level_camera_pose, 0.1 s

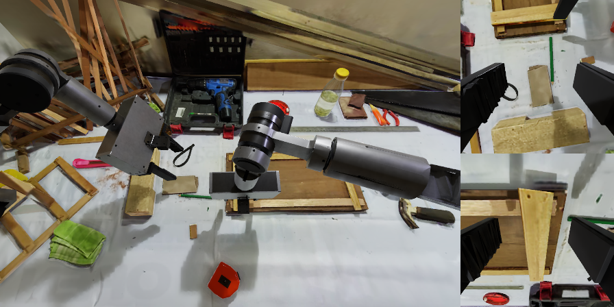R 28 539 177, 0 99 15, -100 0 -2, 71. L -147 454 237, 44 89 -4, -10 0 -100, 72. Camera 611, 0 87 50, 100 0 0
R507635294500599515400500498071 L463614309544589496490500400072

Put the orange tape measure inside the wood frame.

R507634294500599515400500498072
